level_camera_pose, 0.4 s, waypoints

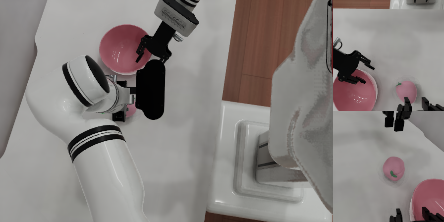R -55 733 331, -50 73 -47, -81 -21 54, 42. L -99 636 186, 3 97 23, -4 23 -97, 25. Camera 792, 0 97 25, 100 0 0
R486683333450573453419479554042 L475659297503597523496523403025

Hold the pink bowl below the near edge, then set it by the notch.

R486683333450573453419479554000 L467667300487596526491525403024
